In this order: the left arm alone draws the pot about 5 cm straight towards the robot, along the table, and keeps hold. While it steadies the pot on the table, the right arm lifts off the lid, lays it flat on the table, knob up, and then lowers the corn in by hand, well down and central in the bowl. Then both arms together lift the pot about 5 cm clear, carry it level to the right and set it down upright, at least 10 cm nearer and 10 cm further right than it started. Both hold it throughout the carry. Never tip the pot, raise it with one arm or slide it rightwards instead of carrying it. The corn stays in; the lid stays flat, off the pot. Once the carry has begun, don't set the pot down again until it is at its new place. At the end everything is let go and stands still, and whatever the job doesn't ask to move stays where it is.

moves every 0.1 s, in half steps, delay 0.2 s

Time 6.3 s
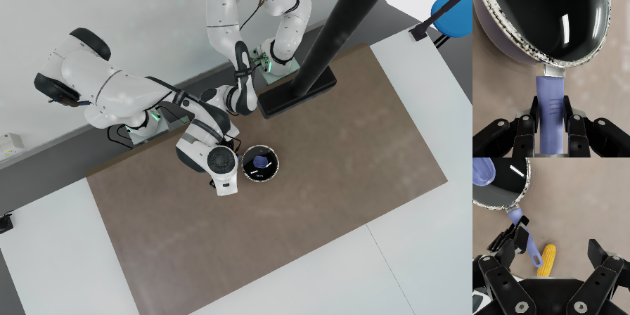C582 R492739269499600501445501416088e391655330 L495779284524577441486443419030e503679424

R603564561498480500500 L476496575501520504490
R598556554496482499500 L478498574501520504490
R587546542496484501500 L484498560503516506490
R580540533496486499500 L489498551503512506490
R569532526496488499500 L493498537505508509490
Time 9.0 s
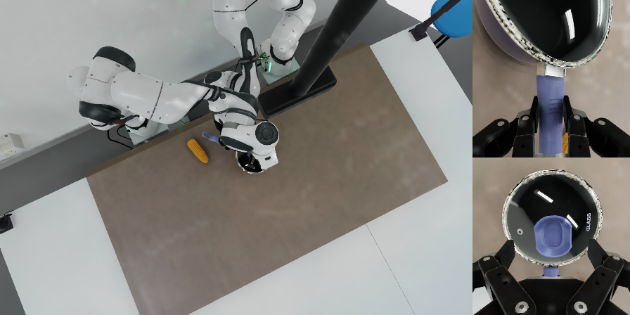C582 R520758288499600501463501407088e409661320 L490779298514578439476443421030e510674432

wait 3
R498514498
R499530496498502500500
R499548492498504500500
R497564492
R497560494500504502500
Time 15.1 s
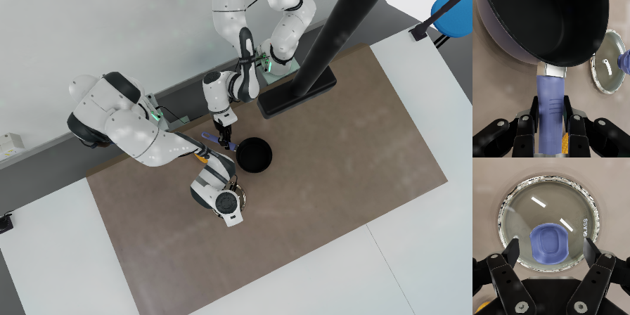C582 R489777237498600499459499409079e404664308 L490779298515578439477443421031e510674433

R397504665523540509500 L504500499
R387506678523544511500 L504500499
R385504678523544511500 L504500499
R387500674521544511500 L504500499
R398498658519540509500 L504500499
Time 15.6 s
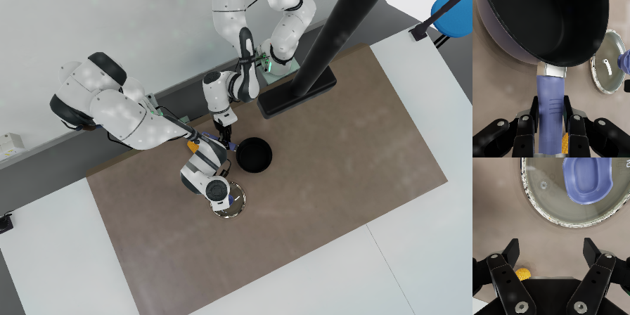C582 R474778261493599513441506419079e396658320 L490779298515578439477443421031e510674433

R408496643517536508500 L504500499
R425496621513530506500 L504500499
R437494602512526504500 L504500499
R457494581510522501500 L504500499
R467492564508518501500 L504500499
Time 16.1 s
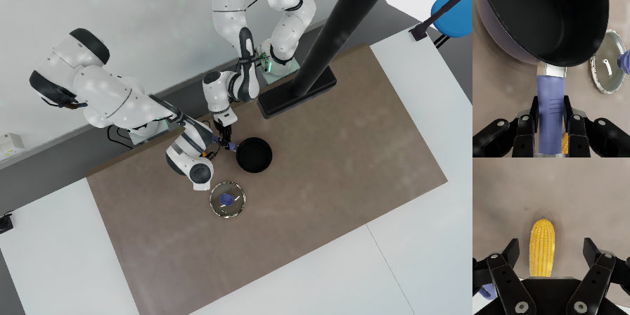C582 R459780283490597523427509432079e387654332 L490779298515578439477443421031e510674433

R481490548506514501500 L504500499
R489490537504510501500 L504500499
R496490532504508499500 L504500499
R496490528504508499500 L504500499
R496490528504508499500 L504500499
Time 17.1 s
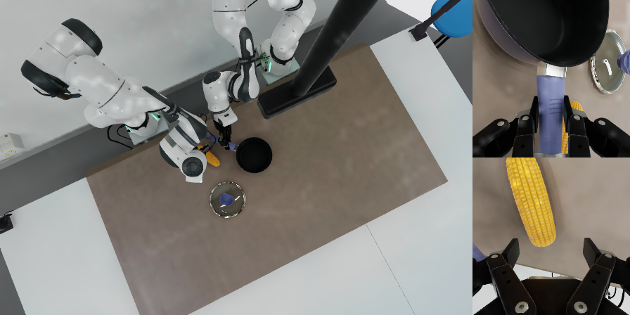C582 R455779291491596527423511438079e382653338 L490779298515578439477443421031e510674433

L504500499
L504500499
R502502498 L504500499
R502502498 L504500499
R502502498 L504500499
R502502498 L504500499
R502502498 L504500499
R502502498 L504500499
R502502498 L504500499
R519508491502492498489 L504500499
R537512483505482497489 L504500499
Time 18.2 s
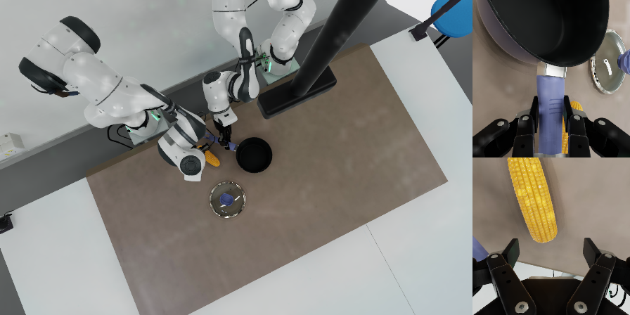C582 R454778291492596527422511438079e381653339 L490779298515578439477443421031e510674433

R560522472507470493490 L504500499
R578532462509460491500 L504500499
R571554469509466493500 L504500499
R556572477506474497500 L504500499
R534580490504482499500 L504500499
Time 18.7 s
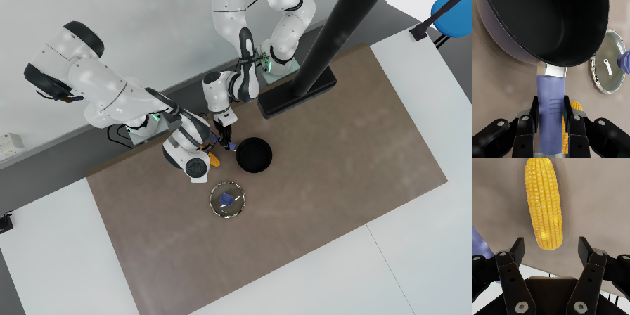C582 R461780289492595529432516428068e386654334 L490779298515578439477443421031e510674433

R518578498500488500500 L504500499
R510560499498490500500 L504500499
R504544499498492500500 L504500499
R501528496496492499500 L504500499
R499516494496494499500 L504500499
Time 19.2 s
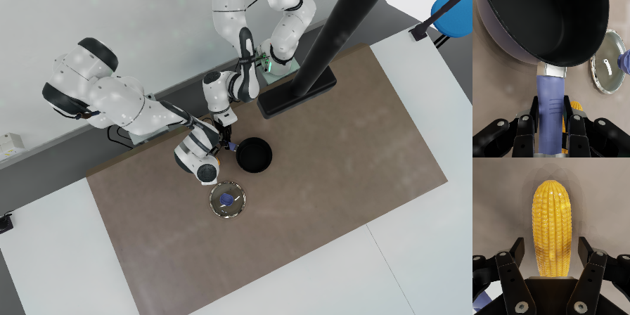C582 R465792290491594532435518426068e394656325 L490779298515578439477443421031e510674433

R499512492496494499500 L504500499
R499510492496494499500 L504500499
R499510492496494499500 L504500499
R499510492496494499500 L504500499
R497510492496494499460 L504500499
R497510494498494500460 L504500499
R497506495498496500460 L504500499
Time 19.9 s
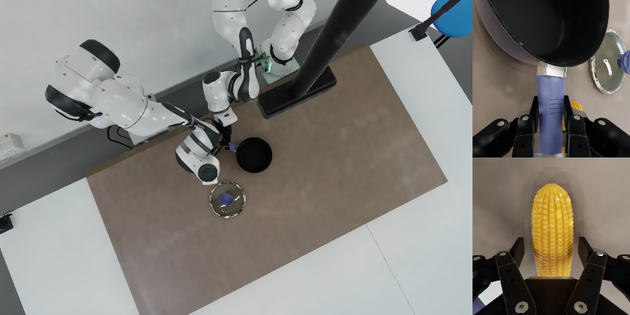C582 R465793290491595531436518425068e395656324 L490779298515578439477443421031e510674433

R499502496500498500460 L504500499
R501488492500498500460 L504500499
R502474488500498500460 L504500499
R505444480500500500460 L504500499
R508416475 L504500499
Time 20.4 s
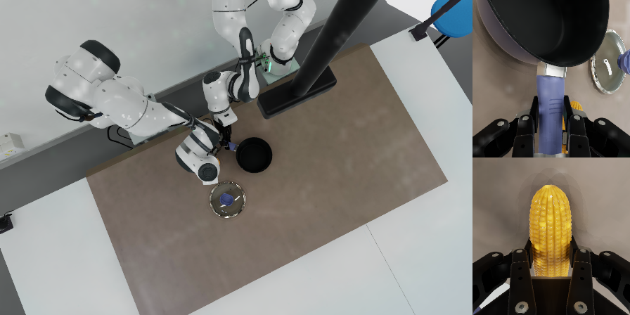C582 R465794289491595530438518424043e395656324 L490779298515578439477443421031e510674433

R504386474 L504500499
R499366476 L504500499
R501364478 L504500499
R505370478 L504500499
R529396466495522505490 L504500499
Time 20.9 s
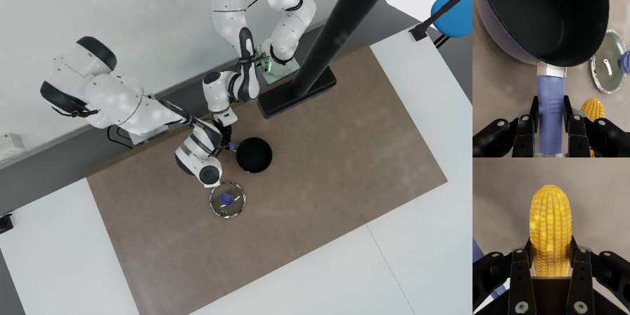C582 R468779286491595531438519423043e392655326 L490779298515578439477443421031e510674433

R549422450494544511490 L504500499
R578452432492564517490 L504500499
R600476417493574519490 L504500499
R616496421495580520490 L504500499
R625506428497582520490 L504500499
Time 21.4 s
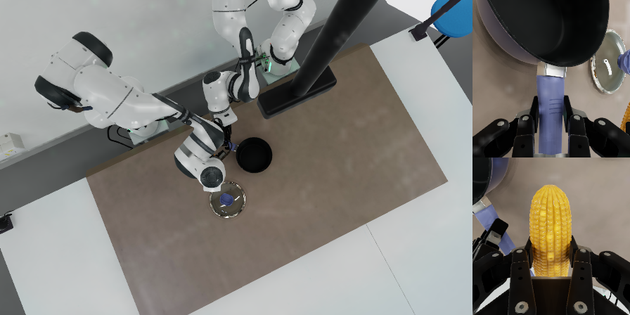C582 R479766277495597526418510444043e394656325 L490779298515578439477443421031e510674433

R627506455500582518490 L504500499
R628502479500584516490 L504500499
R629496518500582512490 L504500499
R629490546501582506490 L504500499
R616486568502574502490 L504500499
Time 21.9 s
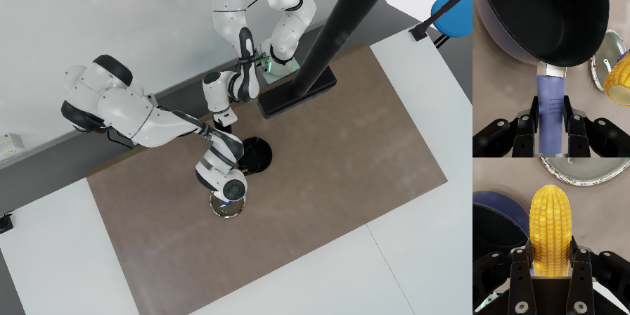C582 R499769271498597526401501488043e404661315 L490779298515578439477443421031e510674433

R602482581502568500490 L504500499
R581480574504556499490 L504500499
R566482566506548497490 L504500499
R546484547506538497490 L504500499
R532488533506530497490 L504500499
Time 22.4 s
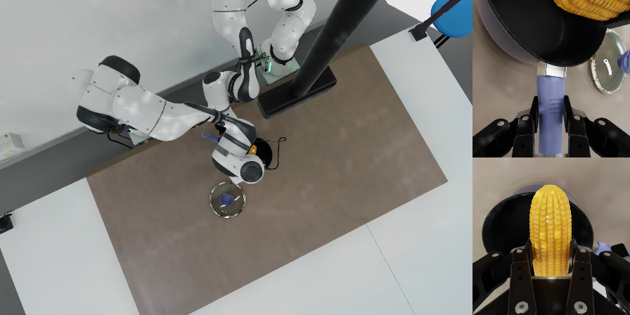C582 R516769284506597523403500526043e409663315 L490779298515578439477443421031e510674433

R518490519506520499490 L504500499
R510490514506514499490 L504500499
R507490509506510499490 L504500499
R507490509506510497490 L504500499
R507490509506508497490 L504500499
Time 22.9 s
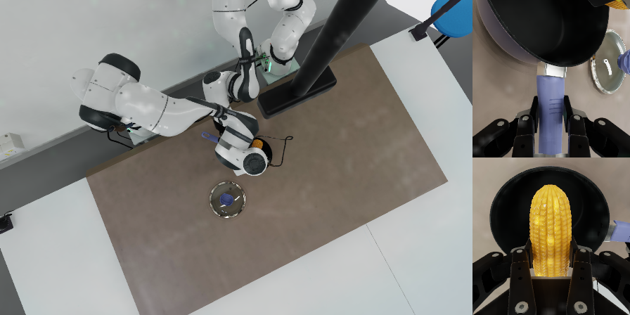C582 R519768287508597522406500534043e410663316 L490779298515578439477443421031e510674433

R507490509506508497490 L504500499
R503492505504506499490 L504500499
R502492502 L504500499
R500494500 L504500499
R500494500 L504500499
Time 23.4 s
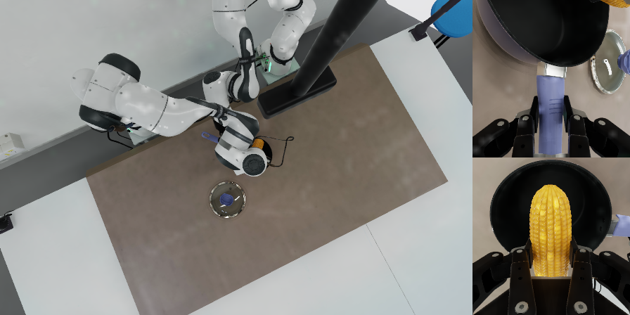C582 R520768288509597524407500537043e410663317 L490779298515578439477443421031e510674433

R498494498 L504500499
R498494498 L504500499
R498494498 L504500499
R498494498 L504500499
R498494498 L504500499
R498496498 L504500499
L504500499
L504500499
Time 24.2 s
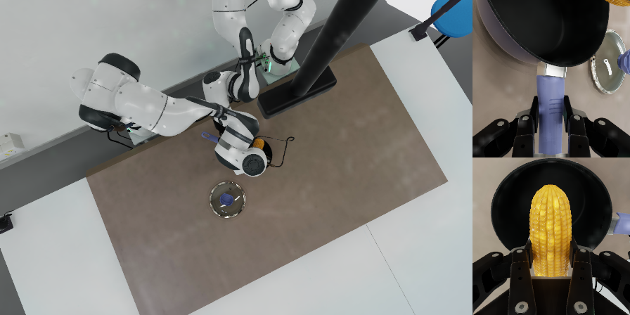C582 R521767288510596524407500538043e410663317 L490779298515578439477443421031e510674433

L504500499
L504500499
R498516502 L504500499
R497532504 L504500499
R499560506 L504500499
R499586506 L504500499
R503604505 L504500499
R506614503 L504500499
R507602505 L504500499
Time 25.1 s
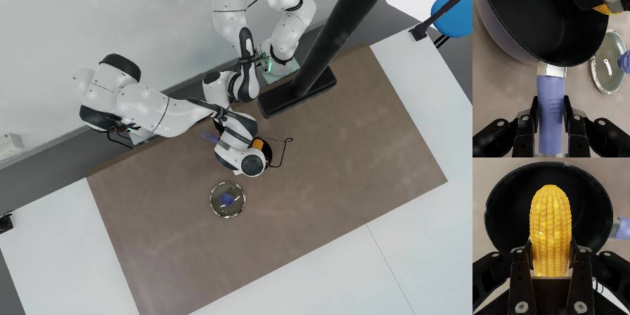C582 R519774288510597524408499539043e411664315 L490779298515578439477443421031e510674433

R509588505 L504500499
R509568505 L504500499
R507552505 L504500499
R507542505 L504500499
R505536505 L504500499
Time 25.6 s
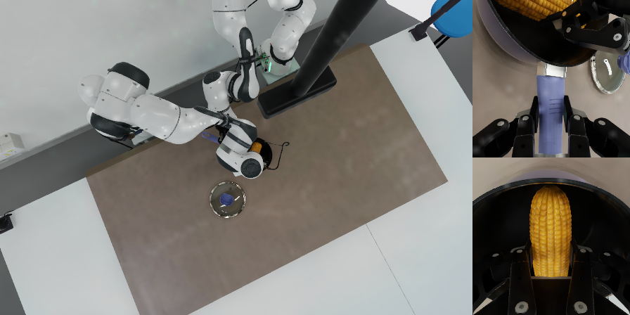C582 R520788288510596525408499540043e416667312 L490779298515578439477443421031e510674433

R505530505 L504500499
R505526505 L504500499
R505522505 L504500499
R505520505 L504500499
R503518505 L504500499
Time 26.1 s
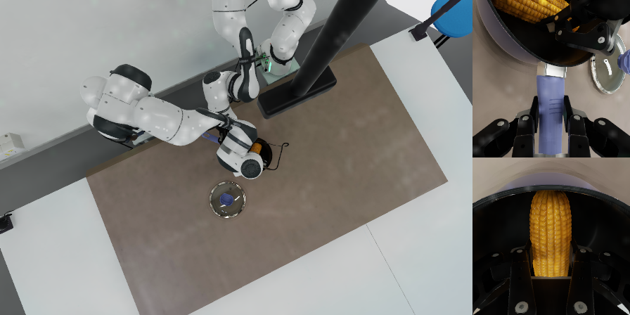C582 R520790288510596525408499539043e417668311 L490779299515578439477443421031e510674433

R502512502 L504500499
R500506500498498500516 L504500499
R498502498498500500516 L504500499
R498484498500500500516 L504500499
R498468498500500500511 L504500499
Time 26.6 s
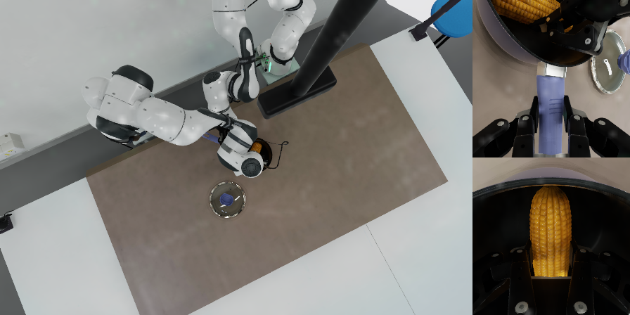C582 R520792289510596525407500538047e418669311 L490779299515578439477443421031e510674433

R498430498498500502500 L504500499
R498394498494500503500 L504500499
R505376495487500508500 L504500499
R512374489480502511500 L504500499
R535404481476504513500 L504500499
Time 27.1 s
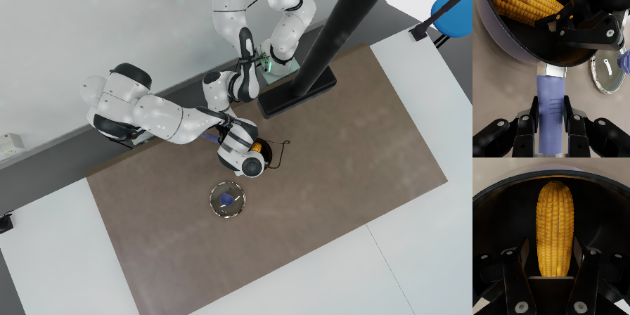C582 R522784288510597523407501536058e417668313 L490779299515578439477443421031e510674433

R557434469476504513500 L504500499
R574470460476504513500 L504500499
R585496453478504513500 L504500499
R579528456482506514481 L504500499
R566548463486506512481 L504500499
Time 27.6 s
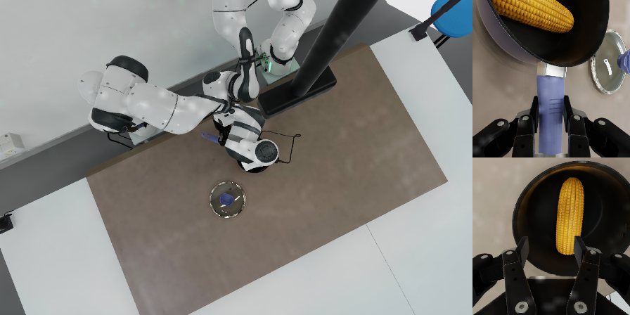C582 R532770284505600506406503535058e419669315 L490779299515578439477443421031e510674433

R544558472490506511482 L504500499
R525558477493506507500 L504500499
R513542482495506505500 L504500499
R508526485495506503500 L504500499
R506508487496506501500 L504500499
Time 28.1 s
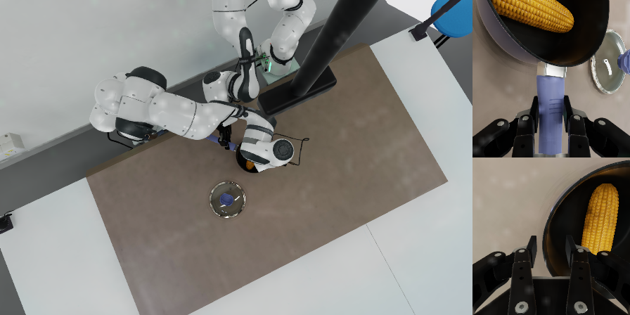C582 R538781282501600503406500535039e428676313 L490779299515578439477443421031e510674433

R506498487494506501500 L504500499
R506494489494506501500 L504500499
R506494489496506501500 L504500499
R506494489496506501500 L504500499
R506494489496506501500 L504500499
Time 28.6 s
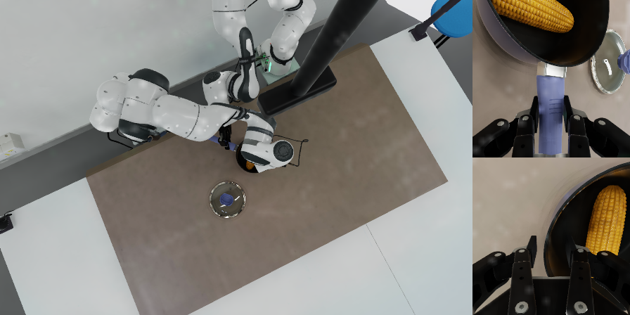C582 R538783281501600502406500535039e429677312 L490779299515578439477443421031e510674433

R503494490496506501500 L504500499
R503498494 L504500499
L504500499
L504500499
L504500499
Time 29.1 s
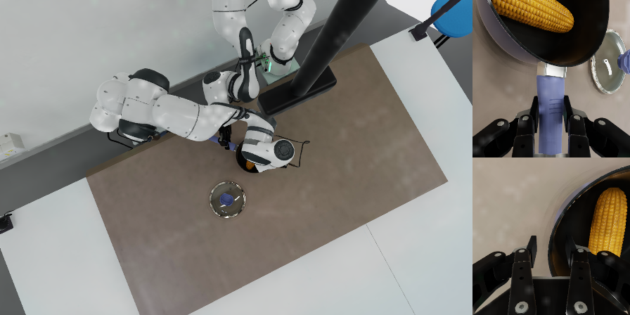C582 R539782280501600500408501538039e429677312 L490779299515578439477443421031e510674433

L504500499
L504500499
L504500499
L504500499
R500498502500498500461 L504500499
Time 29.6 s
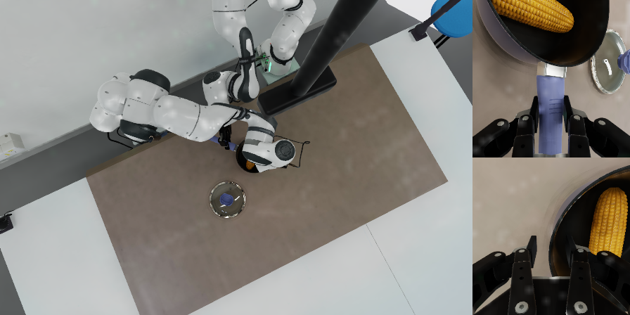C582 R539782280500600500408500538039e430678312 L490779299515578439477443421031e510674433

R498500500500498500461 L504500499
R498498500500500500462 L504500499
R498498500502500500478 L504500499
R502498498500500498491 L504500499
R502500498500498498491 L504500499
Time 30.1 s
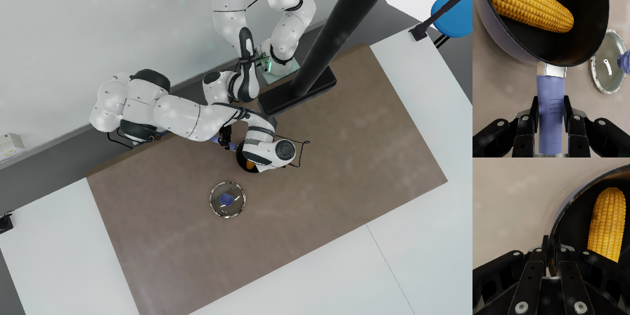C582 R538782280499600500408499538009e430678312 L490779299515578439476443421031e510674433

R502492498500498498491 L504492499
R502482498498498500491 L504484499496500499490
R502464498 L504464499
R502444498496498499491 L504444499494500501490
R497428495 L501424496494500501490
R489416490 L493408495494502503490
R465422489 L471412494494504503490
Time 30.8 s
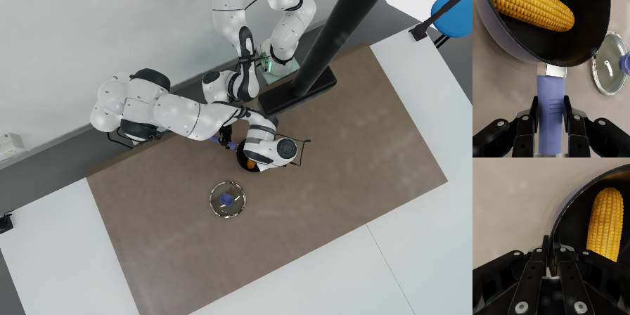C582 R540779281499600500407499537009e429677313 L491778299516578440477444420031e510674434

R445434488 L448424495494504503490
R417454489 L422442495494504503490
R397468488 L400454494494504503490
R380474490 L384462494492502503490
R376478489 L378464491491500505490
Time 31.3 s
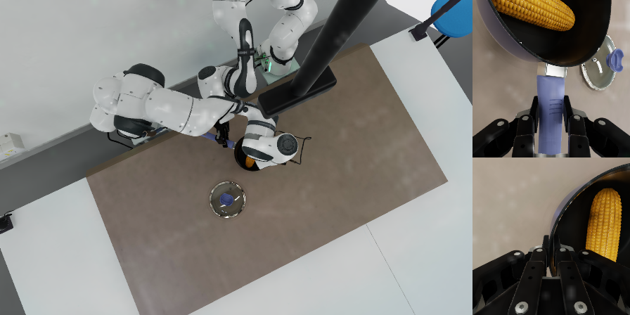C582 R533771282497600499407497538008e424672315 L485770300516579441476445420031e511674437

R374478489499498494493 L374466489491500505490
R374478489499498492493 L375464487491500505490
R374478489499498492493 L377464487491500507490
R376478489499498492493 L377464487491500507490
R390488489499496492493 L391474487491500507490
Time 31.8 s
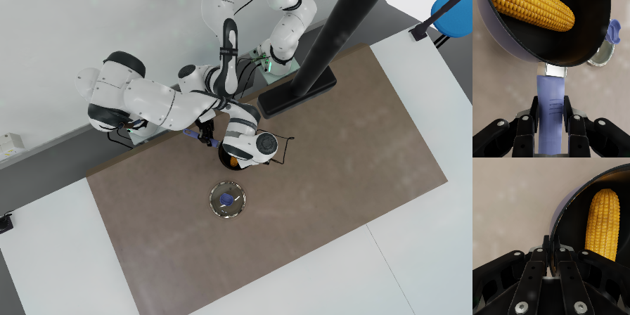C582 R515771282496600499408497539008e412663320 L467771301517579441475445420031e506679437

R404498491499496492493 L405482487491500507490
R431514490499496492493 L431500487491498507490
R451528489501496494493 L452512485493498509490
R467532489501496494493 L466514485493498509490
R474530486501496494493 L474512484493500509490
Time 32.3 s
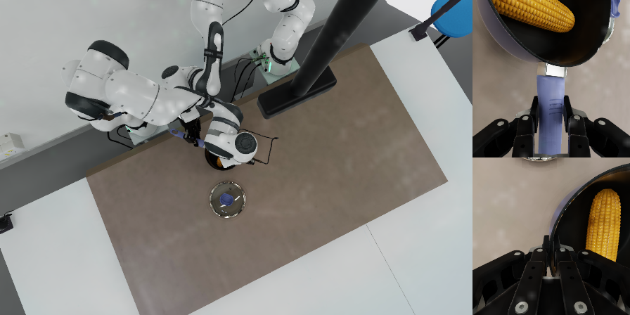C582 R502776283497600498408498539008e404659323 L454776302518578440474445421031e499685436

R478522485 L478502483492500511490
R478516483 L478494481492500511490
R478510483 L478486481492500513490
R500500500500500500493 L500500500500500500490
hold
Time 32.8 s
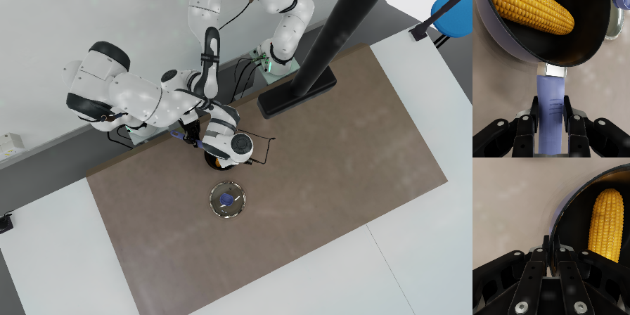C582 R502780283499600498408500539008e404659323 L453781302519578440473445421031e497689435

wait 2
R489508490 L489494490497500506490
R478514483500498498493 L480490481492500513490
R478514483 L480490481492500513490
R478514483 L480490481492500513490
R478514483500498498540 L480490481492500513536
R478514483500498498540 L480490481492500513536
R478504483500498498540 L479478489492500513536
R481490491500498498528 L476458497492502511528
R492456503502498500516 L468412510491506509516
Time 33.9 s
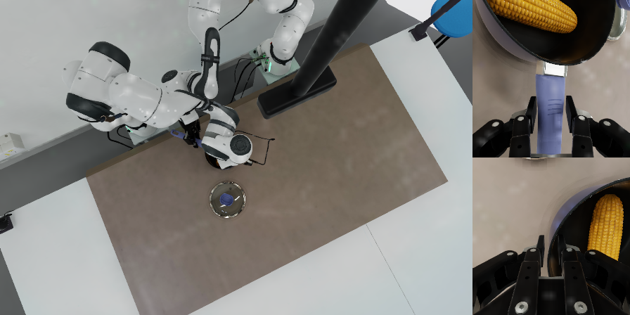C582 R500782280499600498408500538039e403659323 L454784302519579441477445420056e497688436

R498428514 L464382527491506507500
R498400516 L464368541491506507500
R498384518 L467368548493506505500
R497390520 L472392539495506505500
R499402524 L482414526497506506500
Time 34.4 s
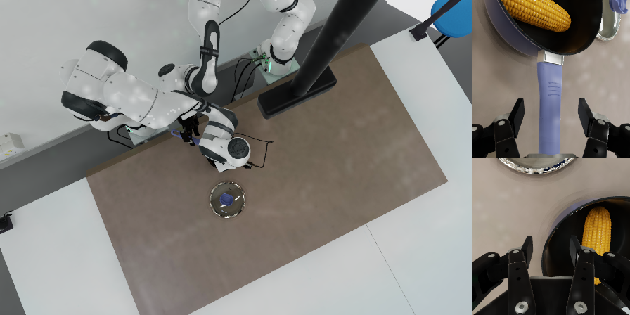C582 R499771278499600496407500537049e400657324 L450771308518577439477443421066e499687441

R500428526 L489438509497506506500
R500448526506500499500 L494450499497506506500
R502468529506500499500 L495458495497506506500
R502478529506500499500 L494460497497506506500
R502482529506500499500 L492460497497506506500
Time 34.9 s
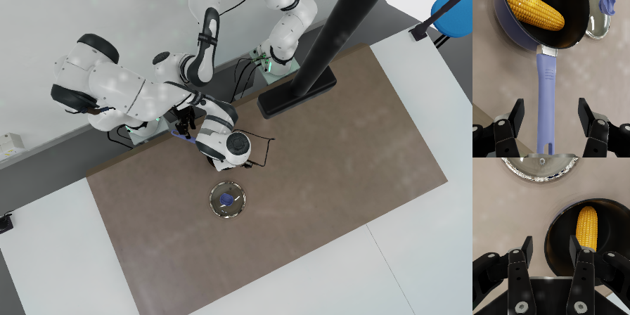C582 R499762277499600495407501537049e396656327 L449767311518577439477443421066e502686446

R502482529506500499500 L492458497497506506500
R502482529506500499500 L492464499497506506500
R502482529506500499500 L494476501499506504500
R501482524 L496490501502506502500
R500484516
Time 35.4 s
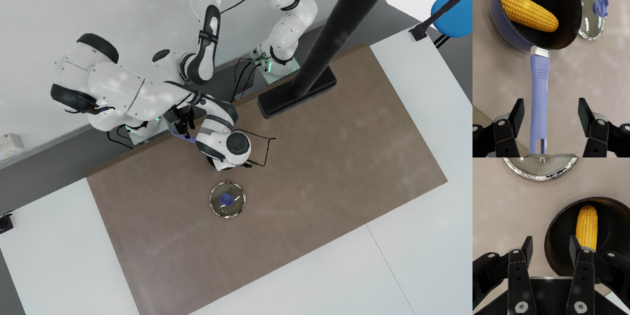C582 R499761279499600496407501538049e396656327 L448762310516576437478440423066e503685446

R499490510
R499496504
hold
R500506500
R500506500
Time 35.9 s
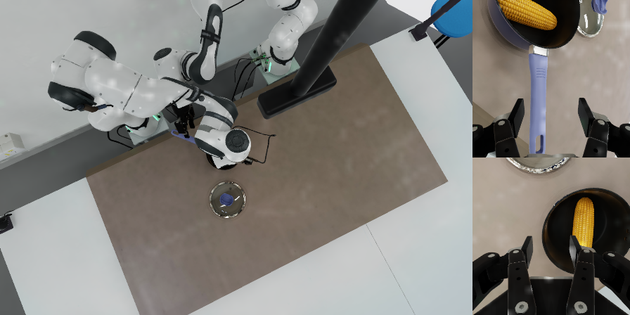C582 R499759281500600498407500537049e395655328 L449761310514577438477442422066e504683446

R500506500
R500506500
R500506498
R500506498
R500506498 L499498496
R500506498 L499498496
R500504498 L499498496
R502504498 L499498496
L499498496
L499498496
L499498496
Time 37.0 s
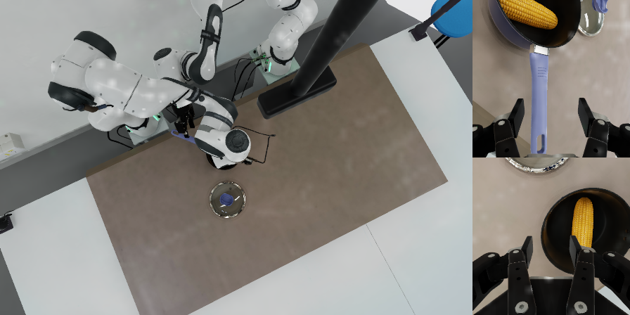C582 R499760281499600498407500537049e395655328 L448762311514577438476442422066e504683446

hold
R502498498
R502498498
hold
hold
hold
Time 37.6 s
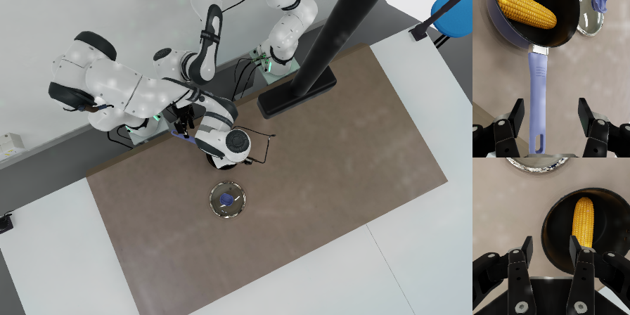C582 R499760281499600498407500537049e395656328 L448762310514577438477441422066e504683445

hold
hold
hold
hold
hold
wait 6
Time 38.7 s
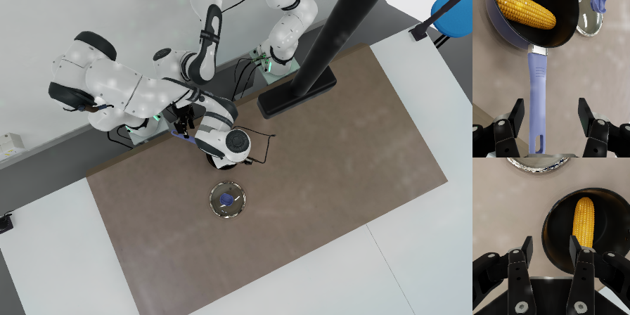C582 R499760281499600498407500537049e395656328 L448762310514577437476441423066e504683446

done
